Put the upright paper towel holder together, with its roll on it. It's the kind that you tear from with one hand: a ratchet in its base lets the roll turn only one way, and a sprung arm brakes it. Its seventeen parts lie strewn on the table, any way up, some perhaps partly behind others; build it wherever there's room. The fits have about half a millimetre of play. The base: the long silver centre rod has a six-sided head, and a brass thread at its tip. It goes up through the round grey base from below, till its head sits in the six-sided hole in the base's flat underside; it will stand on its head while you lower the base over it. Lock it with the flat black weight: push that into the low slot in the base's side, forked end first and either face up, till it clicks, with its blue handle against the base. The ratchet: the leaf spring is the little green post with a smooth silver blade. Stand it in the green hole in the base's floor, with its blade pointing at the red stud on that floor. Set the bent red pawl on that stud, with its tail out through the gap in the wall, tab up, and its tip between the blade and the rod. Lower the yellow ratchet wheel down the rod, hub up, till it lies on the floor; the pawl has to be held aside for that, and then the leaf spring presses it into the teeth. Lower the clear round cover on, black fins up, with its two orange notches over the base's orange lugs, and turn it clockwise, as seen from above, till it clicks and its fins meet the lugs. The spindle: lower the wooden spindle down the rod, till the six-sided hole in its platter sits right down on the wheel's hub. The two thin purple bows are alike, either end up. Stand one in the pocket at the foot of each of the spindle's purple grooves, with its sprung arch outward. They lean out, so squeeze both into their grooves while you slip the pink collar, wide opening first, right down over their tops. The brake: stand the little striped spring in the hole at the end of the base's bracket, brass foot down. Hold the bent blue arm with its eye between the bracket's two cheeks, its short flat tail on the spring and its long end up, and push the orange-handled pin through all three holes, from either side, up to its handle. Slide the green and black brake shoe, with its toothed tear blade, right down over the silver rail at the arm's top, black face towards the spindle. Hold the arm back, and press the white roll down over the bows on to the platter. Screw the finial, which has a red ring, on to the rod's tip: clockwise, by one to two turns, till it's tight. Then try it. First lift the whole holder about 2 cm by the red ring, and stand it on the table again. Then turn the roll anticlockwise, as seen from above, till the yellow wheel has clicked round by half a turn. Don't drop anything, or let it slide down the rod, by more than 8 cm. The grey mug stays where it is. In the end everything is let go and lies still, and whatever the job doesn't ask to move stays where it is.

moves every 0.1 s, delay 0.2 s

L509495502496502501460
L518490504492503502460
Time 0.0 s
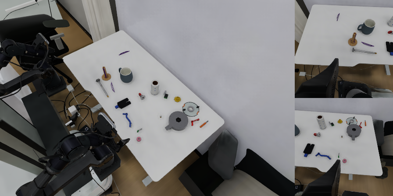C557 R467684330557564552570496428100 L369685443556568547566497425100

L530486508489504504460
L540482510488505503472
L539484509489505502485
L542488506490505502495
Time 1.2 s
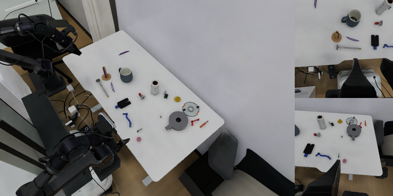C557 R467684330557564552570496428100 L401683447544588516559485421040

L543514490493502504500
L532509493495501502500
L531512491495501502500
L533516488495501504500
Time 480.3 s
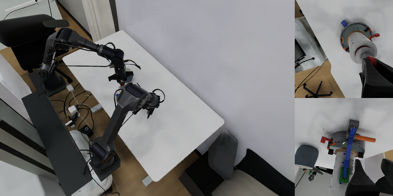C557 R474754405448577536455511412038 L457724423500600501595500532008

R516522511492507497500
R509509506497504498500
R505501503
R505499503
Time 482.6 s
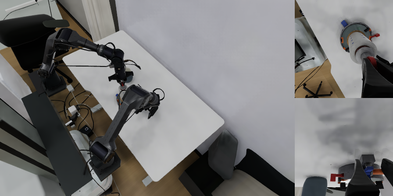C557 R477768410454583531446501416038 L457724423500600501595500532008

R498504503
R499502502
hold
hold
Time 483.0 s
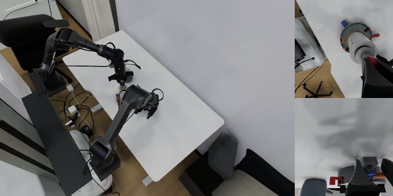C557 R476770411454583531446501416038 L457724423500600501595500532008

hold
R499500500500500501479
R499500500500500501479
R499500500500500501489
R499500500500500501495
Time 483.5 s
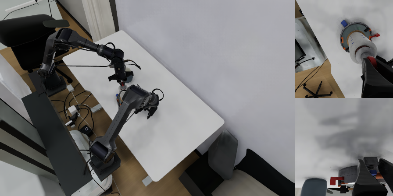C557 R476770411454583531446502416022 L457724423500600501595500532008

R499500500500500501495
R499500500500500501495
R499500500500500500505
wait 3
L500500500500511500493
L500500501500523500493
L500500501501540500493
L500501501501551499493
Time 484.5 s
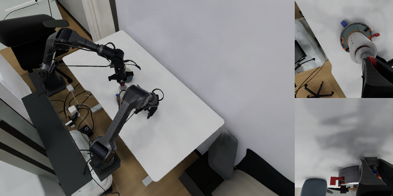C557 R476770411454583531446501416022 L457724423500600500597500523008

L500501500502558499493
L499501500502561500493
L498502501502562500493
L498502502502562500493
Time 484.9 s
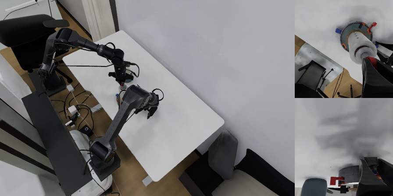C557 R476770411454583531446501416022 L457724423500600500594500465008

L498502502502562500493
L498502502502562500493
L498502501502562500493
L498502501503562500493
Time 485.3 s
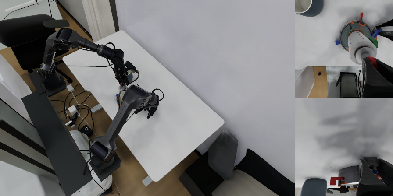C557 R476770411454583531446501416022 L457725423500600499550499414008

L497502501503562500493
L497502501502563500493
L497502501502563500493
L497502501502563500493
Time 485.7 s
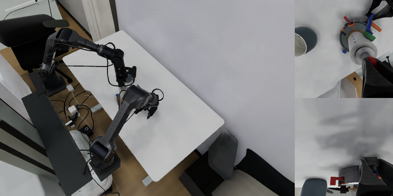C557 R476770411454583531446502416022 L456725423501600500484500401008

L497502501502562500493
L497502501502562500493
L497502501502562500493
L497502501502562500493
